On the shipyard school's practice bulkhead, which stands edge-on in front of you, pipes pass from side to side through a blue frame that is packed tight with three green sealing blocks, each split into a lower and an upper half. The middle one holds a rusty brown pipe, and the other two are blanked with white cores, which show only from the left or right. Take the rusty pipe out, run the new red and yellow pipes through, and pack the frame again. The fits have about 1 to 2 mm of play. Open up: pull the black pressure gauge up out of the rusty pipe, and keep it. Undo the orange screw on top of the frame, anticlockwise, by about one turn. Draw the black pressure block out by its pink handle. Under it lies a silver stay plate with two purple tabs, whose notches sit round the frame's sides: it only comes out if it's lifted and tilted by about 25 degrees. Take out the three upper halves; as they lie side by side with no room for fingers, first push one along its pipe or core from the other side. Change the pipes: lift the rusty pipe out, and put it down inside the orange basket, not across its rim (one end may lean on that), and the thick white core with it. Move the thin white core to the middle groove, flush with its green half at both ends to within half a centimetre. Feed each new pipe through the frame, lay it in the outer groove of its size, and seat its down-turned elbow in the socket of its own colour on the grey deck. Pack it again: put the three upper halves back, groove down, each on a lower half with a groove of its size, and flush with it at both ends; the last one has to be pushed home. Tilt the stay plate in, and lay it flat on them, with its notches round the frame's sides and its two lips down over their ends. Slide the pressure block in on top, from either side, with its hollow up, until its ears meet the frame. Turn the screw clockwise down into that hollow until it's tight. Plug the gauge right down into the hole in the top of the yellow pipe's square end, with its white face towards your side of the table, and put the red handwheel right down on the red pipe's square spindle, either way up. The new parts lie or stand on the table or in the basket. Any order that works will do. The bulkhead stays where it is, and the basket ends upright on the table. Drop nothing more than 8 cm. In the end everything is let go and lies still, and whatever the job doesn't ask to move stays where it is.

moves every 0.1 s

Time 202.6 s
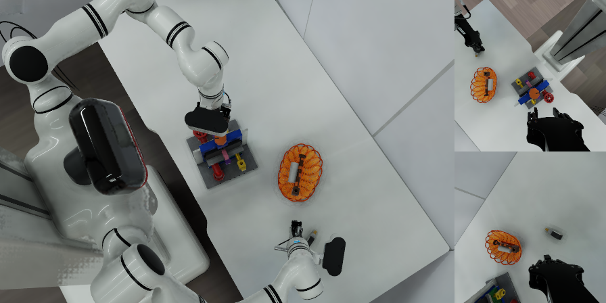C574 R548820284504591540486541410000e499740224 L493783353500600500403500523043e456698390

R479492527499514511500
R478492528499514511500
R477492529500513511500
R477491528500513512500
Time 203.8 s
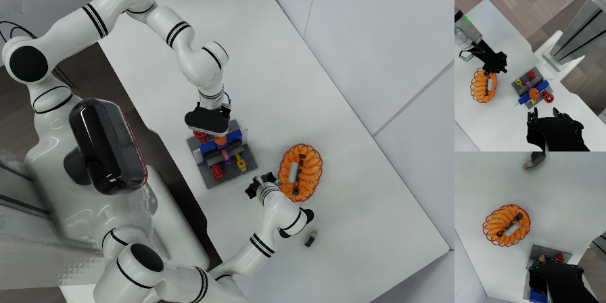C574 R521809318485589542418513444000e500746244 L493783353500600500403500523043e456698390

R486494518500507507500
R489495515500506505500
R489496515499508506500
R487495516500507506500
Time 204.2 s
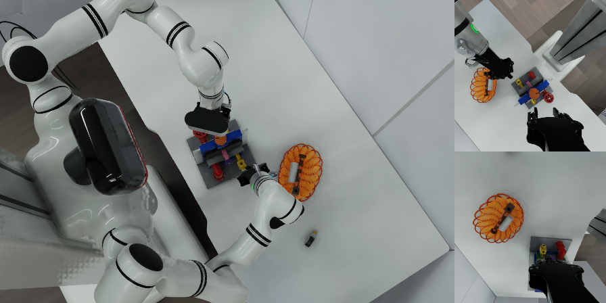C574 R516807324482588544411505454000e499747248 L493783353500600500403500523043e456698390

R490496512500505504500
R493500509500503503500e503498500
R495502508e505497498
R499503505
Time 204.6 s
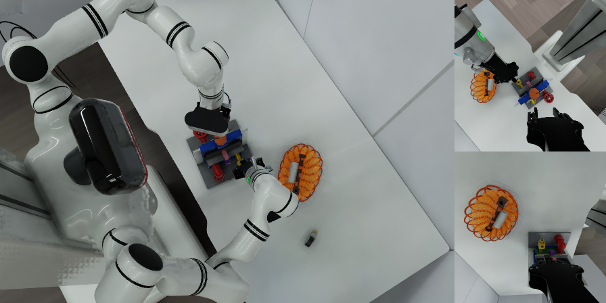C574 R513807328480587545409501458000e500747250 L493783353500600500403500523043e456698390

R499503504500501500500
R498502505
R497502505500501501500
R497503505e504497498
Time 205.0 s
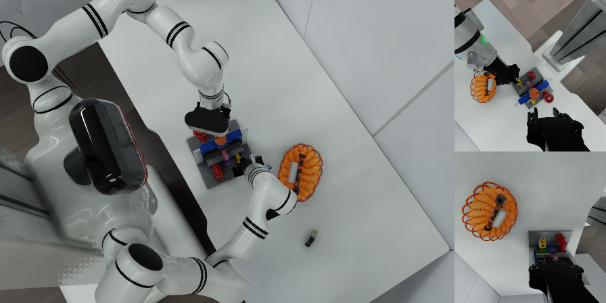C574 R512808330480587545409500459000e500747250 L493783353500600500403500523043e456698390

R497503504500501501500e505496497
hold
R502501499
hold
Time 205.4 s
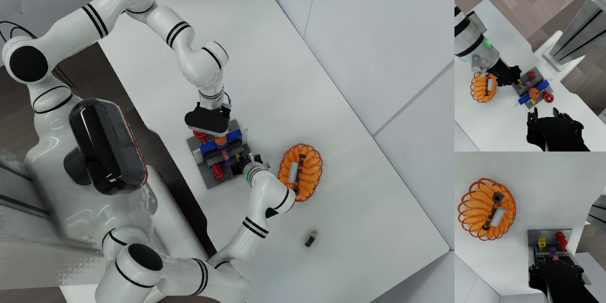C574 R512808331480587546408500460000e501746249 L493783353500600500403500523043e456698390

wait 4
R508498489499493495537
R515497478499486491537
R520497473499485489529
R519497473498485489509
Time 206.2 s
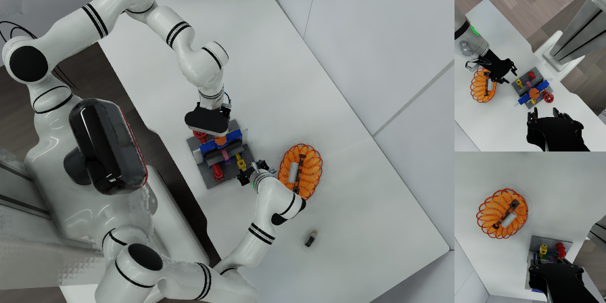C574 R518807323483589541418511443037e504743245 L493783353500600500403500523043e456698390

R519498472498485490500
R519499472498485490500
R519500473498486490500
R518500473499485490500
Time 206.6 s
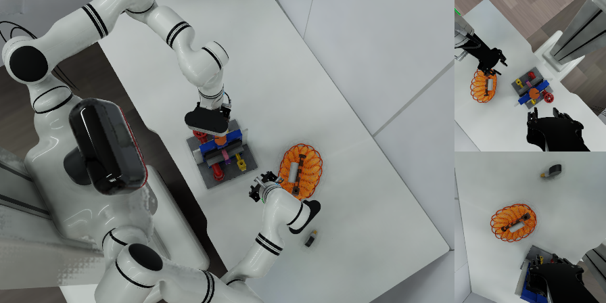C574 R525807312488592536436521426037e507740240 L493783353500600500403500523043e456698390

R518501474499485489500
R518502474498486489500
R517502475498485490500
R518502475499485490500
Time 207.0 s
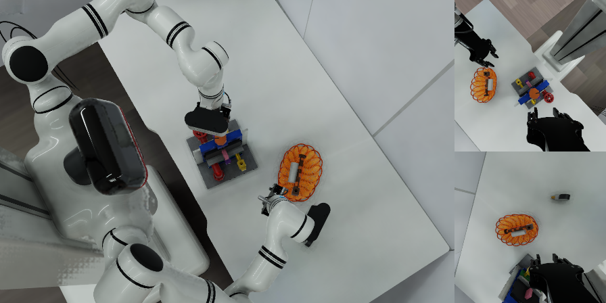C574 R532807303494594533460528413037e508737233 L493783353500600500403500523043e456698390

R517503476499485490500
R516504476499486489500
R516504477499486489500
R516505476498485490500
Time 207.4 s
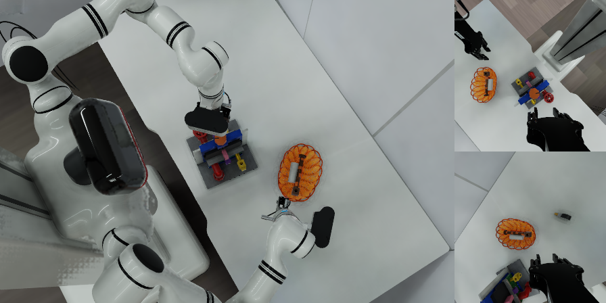C574 R539808294502595531486531406037e507735226 L493783353500600500403500523043e456698390

R516505478498485490500
R515505479499486489500
R514506479499486489500
R515507479499485490500
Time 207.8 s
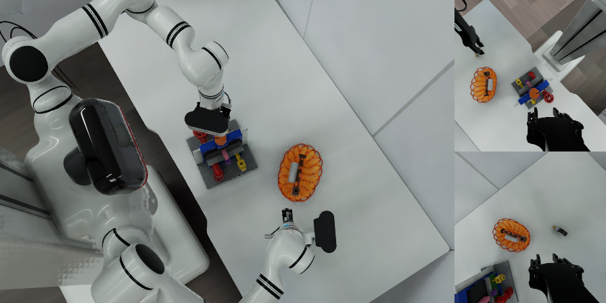C574 R545810286510595531513530405037e504733220 L493783353500600500403500523043e456698390

R514507481499485490500
R513508482499486490500
R512508483498486490500
R513508484499486490500
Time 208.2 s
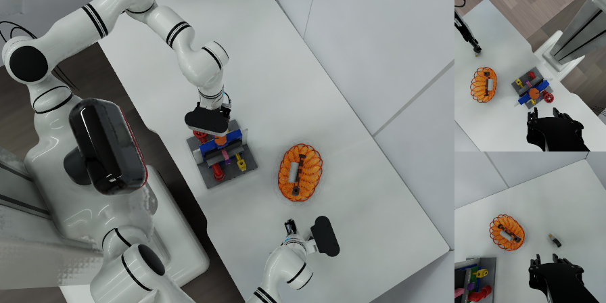C574 R550813280517593533539524411037e501732215 L493783353500600500403500523043e456698390

R512509485499485489500
R511510485499486490500
R510510487499486490500
R510509489499486490500
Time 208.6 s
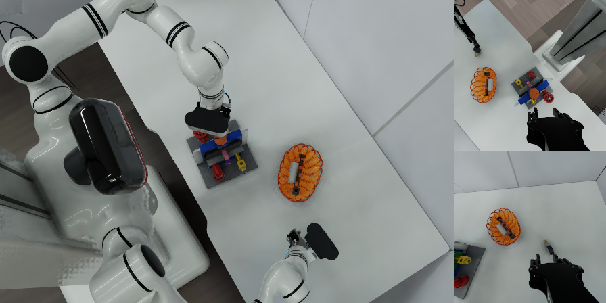C574 R555817275523590536562515423037e497731211 L493783353500600500403500523043e456698390

R504506493499492495500
R504505495500494495500
R505506496500491493500
R504508494499492495500
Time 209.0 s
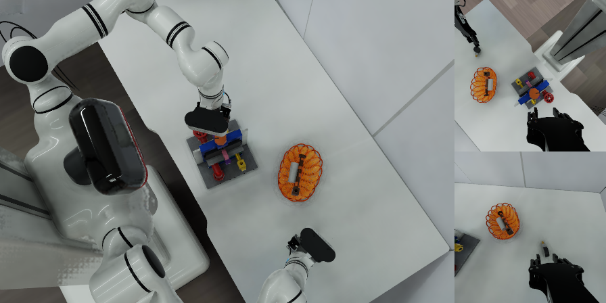C574 R558819272527589538572508431037e495732209 L493783353500600500403500523043e456698390

R502505498500495497500
R502504500501496497500
R501505499500495497500
R500506498500494497500
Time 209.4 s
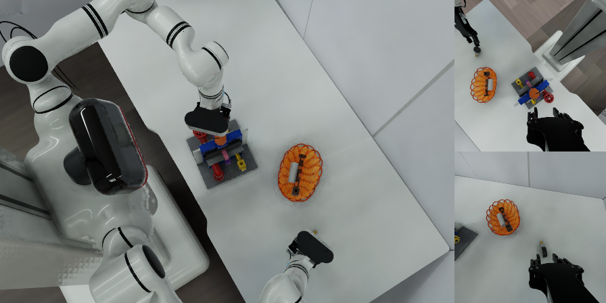C574 R559821271528587540578503438037e494732209 L493783353500600500403500523043e456698390

R501505500500494496500
R501505499500495497500
R500504500500497498500
hold
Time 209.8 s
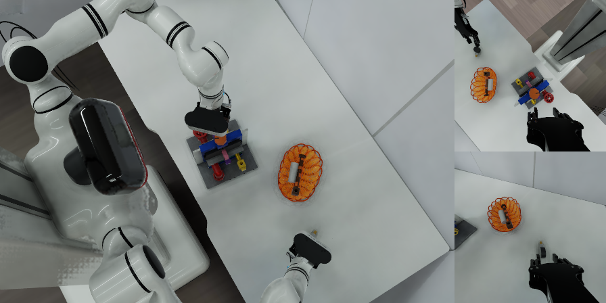C574 R560822271530586541582499442037e494732209 L493783353500600500403500523043e456698390

R498501502
R498500501
R498501501
hold
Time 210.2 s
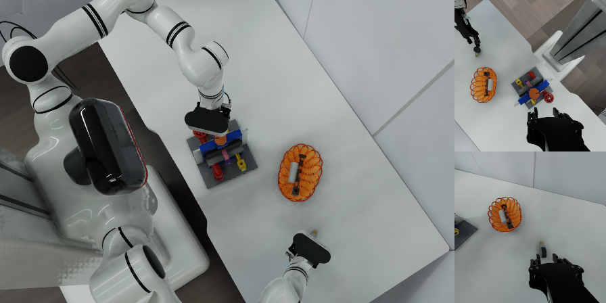C574 R560822271529586541582500442037e493733209 L493783353500600500403500523043e456698390

hold
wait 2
R502505502
R504509505
R505510509
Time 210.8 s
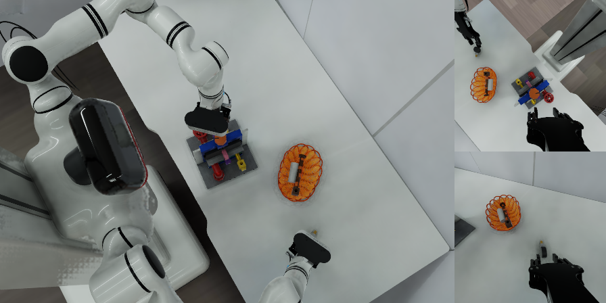C574 R560825271529587541581499442037e494734211 L493783353500600500403500523043e456698390

R505510510
R505510509
R504510509
R504508508
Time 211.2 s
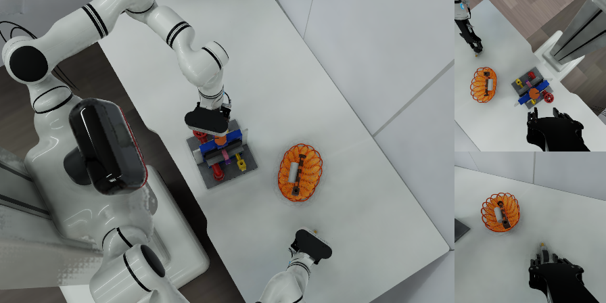C574 R562830274529587541582499442037e496736215 L493783353500600500403500523043e456698390

R503508508
R503503505
R501500504
R501499502501499500463
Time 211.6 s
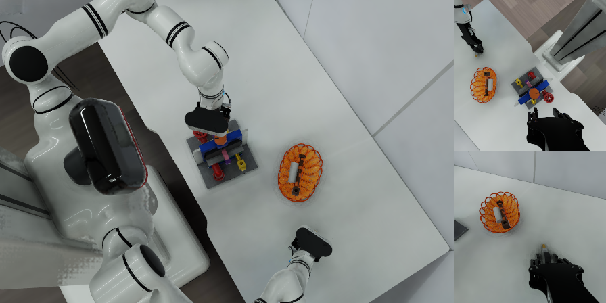C574 R563831275529586541582500443031e496737217 L493783353500600500403500523043e456698390

R501499501501500500463
R501499501500501500476
R500499502500500500487
R500500501500499500487
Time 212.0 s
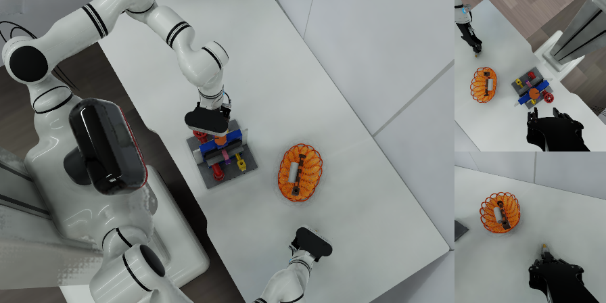C574 R563831275529586541582500443014e497737216 L493783353500600500403500523043e456698390

R500500500500500500487
R500489501500501501490
R499478501
R496476503500506505490
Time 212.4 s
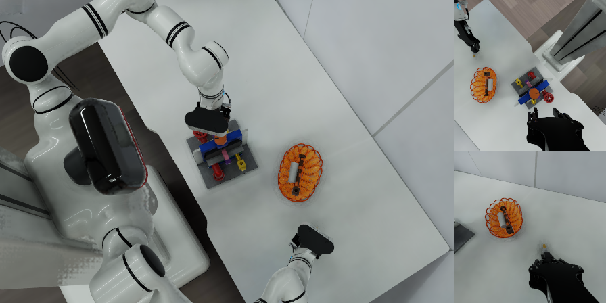C574 R562826277528587542580503440014e497735215 L493783353500600500403500523043e456698390

R491480506500513510490
R488482512500513511490
R489483513500513510490
R488485512500513511490
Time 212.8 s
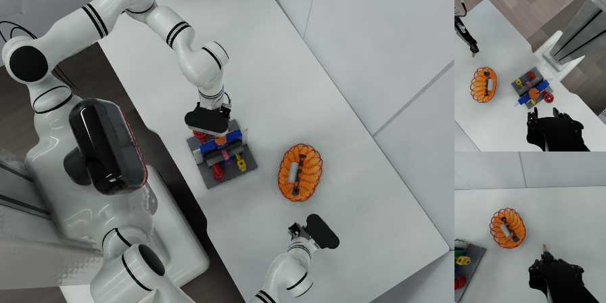C574 R556819282521590538563517425014e501733216 L493783353500600500403500523043e456698390

R488486512500513511490
R489486513500514511490
R488487514500514511490
R488487515501513511490
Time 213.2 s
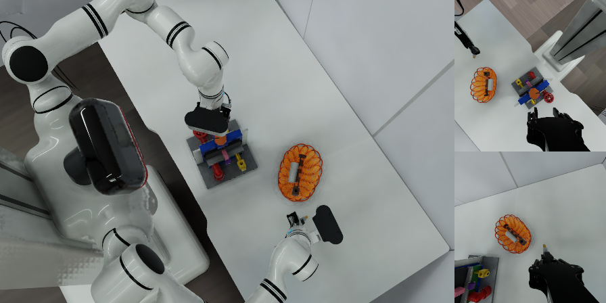C574 R551813287514593534542526413014e505732220 L493783353500600500403500523043e456698390

R486488516501513512490
R486489516501514512490
R486489516502514512490
R485491516502514512490
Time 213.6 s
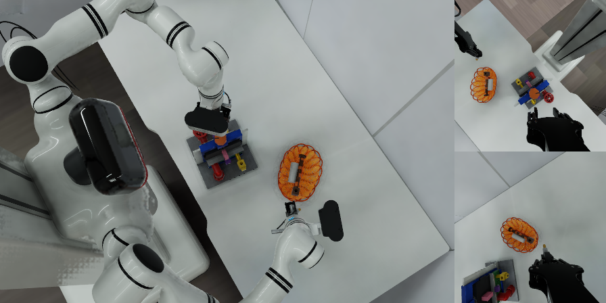C574 R546809293505594535517533407014e509731224 L493783353500600500403500523043e456698390

R485492516501514512490
R484494517501513512490
R484496517501514512490
R483498517501514512490
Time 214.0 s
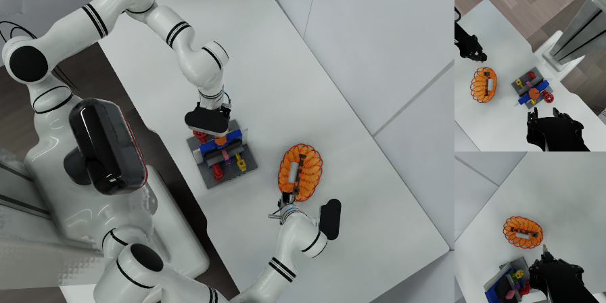C574 R540807300496593536490535407014e510732229 L493783353500600500403500523043e456698390

R483498518502514512490
R483498518502514512490
R483499517501514512490
R483499518501514512490
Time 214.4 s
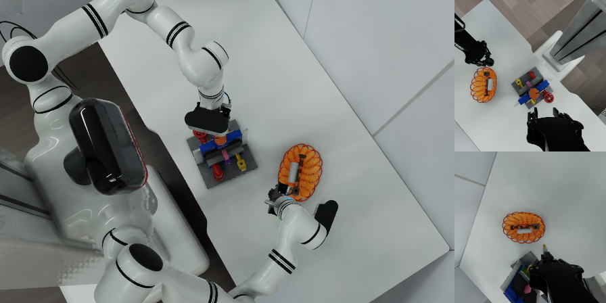C574 R533806307488591539464533413014e510734233 L493783353500600500403500523043e456698390

R483499518502514512490
R483500518502514512490
R483500517501514513490
R483500517501514513490
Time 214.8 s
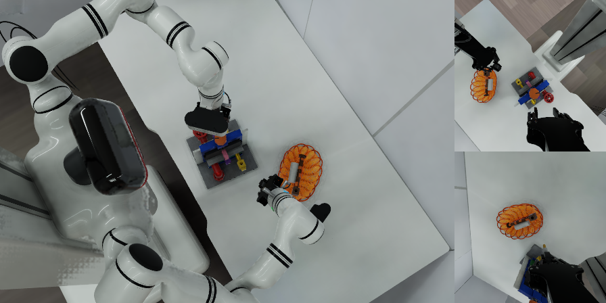C574 R527806314481588544441526424014e509737237 L493783353500600500403500523043e456698390

R483499518502514512490
R483500517502514512490
R483500517502514512490
R483500517501515512490
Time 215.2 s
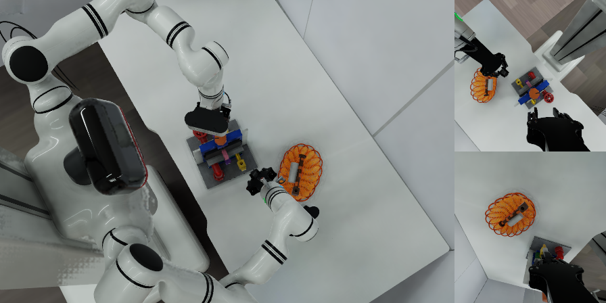C574 R520805321477583551422515439014e506741239 L493783353500600500403500523043e456698390

R483500517501515512490
R485501516502513511490
R487501514502511509490
R489501511501509507490
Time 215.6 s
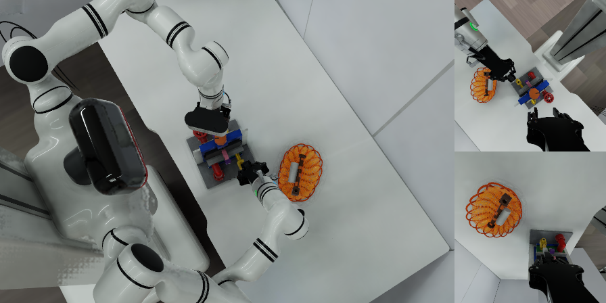C574 R515806327475578557411504455014e501745240 L493783353500600500403500523043e456698390

R493502508500505504490
R496503506500502502490
R497504506
R496503506500501501490
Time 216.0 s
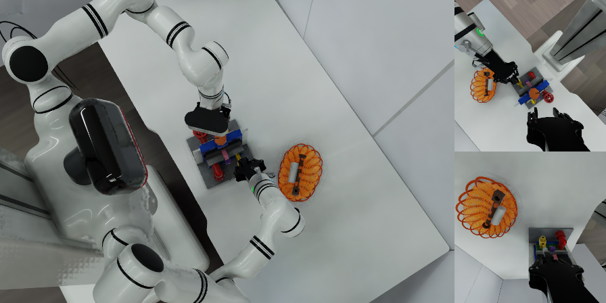C574 R513807329474578558409501458014e500746242 L493783353500600500403500523043e456698390

R496503505
R497503505500501501490
R497503505500502502490
R498502503
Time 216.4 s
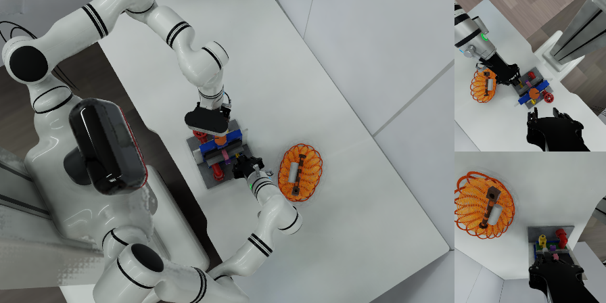C574 R512808331474577558408499460014e499747243 L493783353500600500403500523043e456698390

hold
hold
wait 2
R500503502501499500490
R499505505
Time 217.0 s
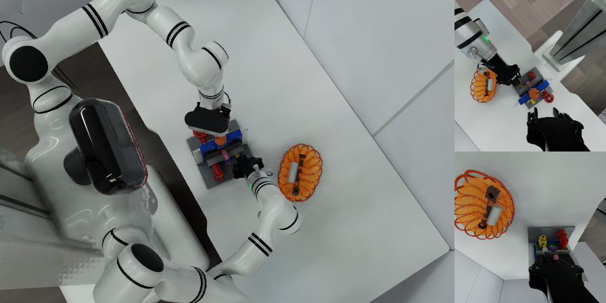C574 R512809331474577559409500460014e499747243 L493783353500600500403500523043e456698390

R499505504
R499505502
R500506500
R500506500
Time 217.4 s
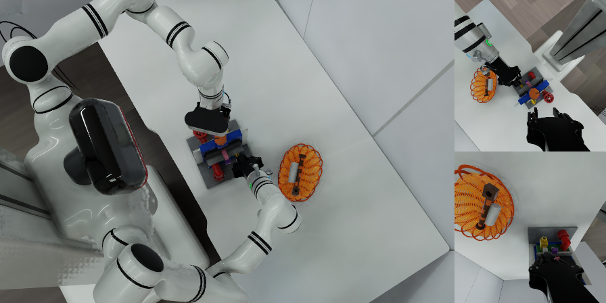C574 R512811332474576559409500459014e499747244 L493783353500600500403500523043e456698390

R500505500
R500505500
R499505500
R499505500
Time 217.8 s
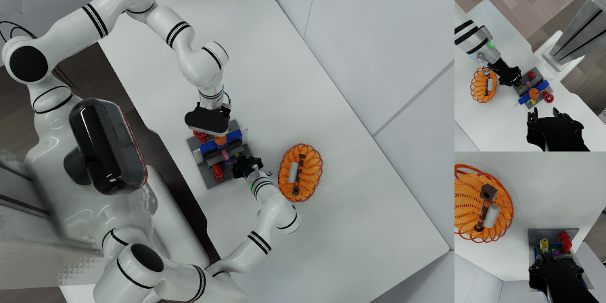C574 R512813332474576559409500459014e498748245 L493783353500600500403500523043e456698390

R500503500
Re503498497
Re503498496
hold
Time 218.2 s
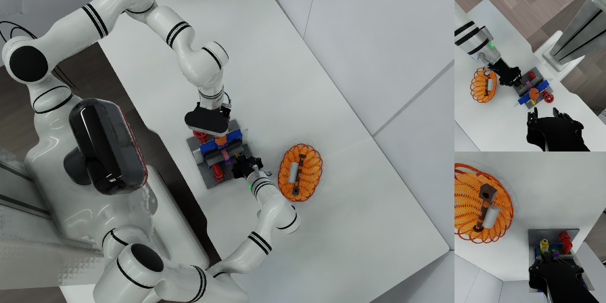C574 R512813332474576559409500459014e499747244 L493783353500600500403500523043e456698390

hold
hold
R500501499501500500514
R500501499501500500512
R500501499500500501510
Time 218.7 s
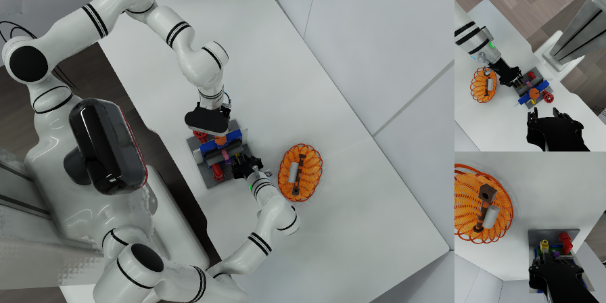C574 R512814332473576559409500459024e499747244 L493783353500600500403500523043e456698390

hold
hold
hold
hold
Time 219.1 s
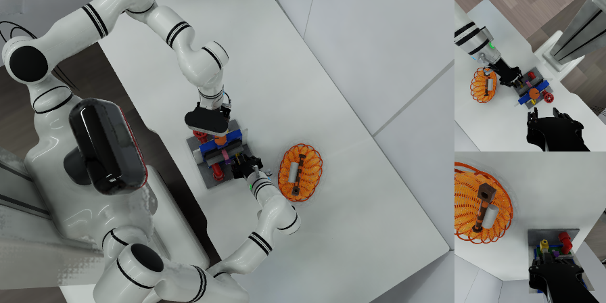C574 R512813332473576559409500459025e499747243 L493783353500600500403500523043e456698390

R505488488
R510475477
R513479474
R510489479
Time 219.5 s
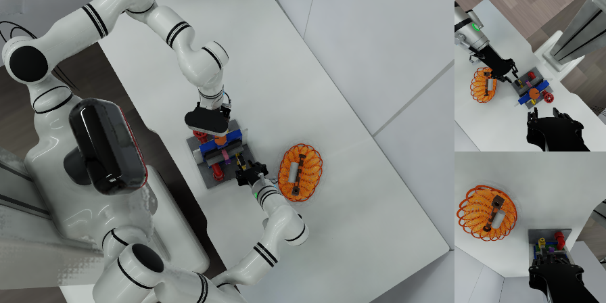C574 R515806325473576560409500459025e501745238 L493783353500600500403500523043e456698390

R507493484
R505493488
R504495490
R503496492
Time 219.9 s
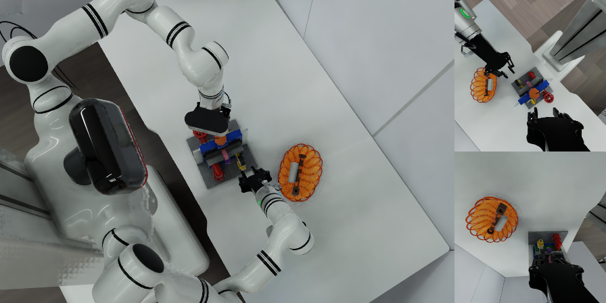C574 R517803321473576559409499459025e501743235 L493783353500600500403500523043e456698390

R503497494
R503497495
R503497495
R503497494
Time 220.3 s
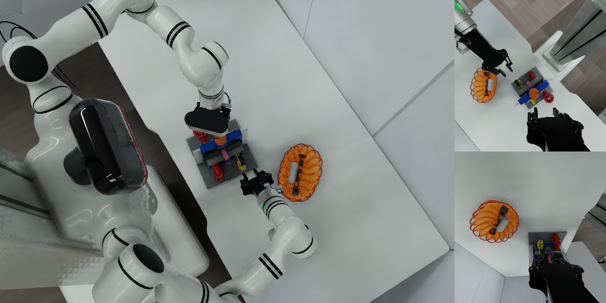C574 R518802319473576559409499459025e502743234 L493783353500600500403500523043e456698390

R502497494
R501499497
hold
hold
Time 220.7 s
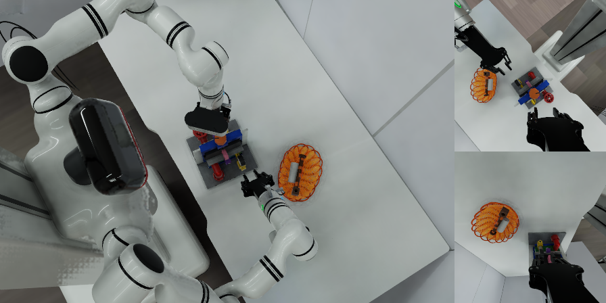C574 R518801318473576559409499459025e502742233 L493783353500600500403500523043e456698390

hold
hold
hold
hold
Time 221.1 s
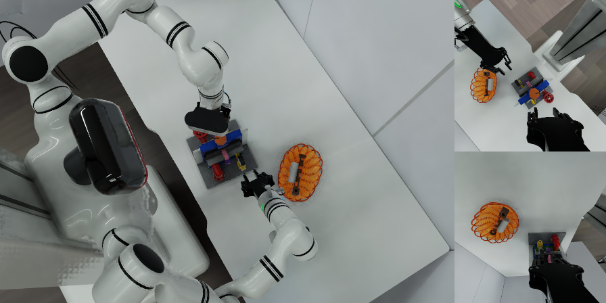C574 R518802318473576559409499459025e502742233 L493783353500600500403500523043e456698390

hold
hold
hold
hold
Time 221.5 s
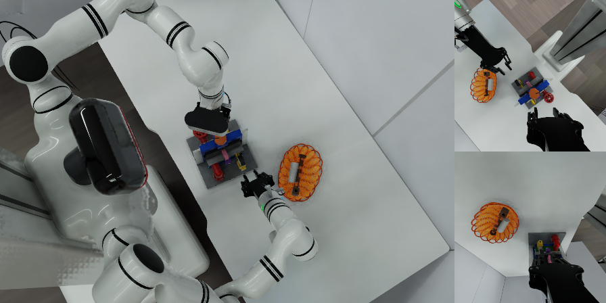C574 R518802318473576559409499459025e502742233 L493783353500600500403500523043e456698390

hold
hold
hold
hold
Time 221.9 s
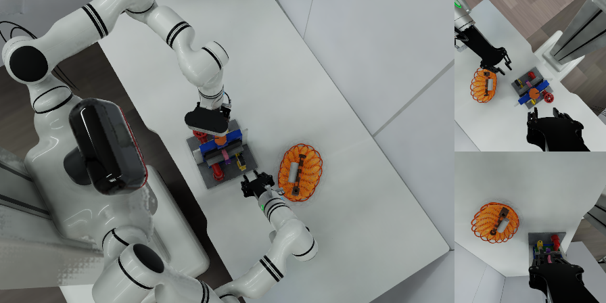C574 R518802318473576559409499459025e502742233 L493783353500600500403500523043e456698390

done
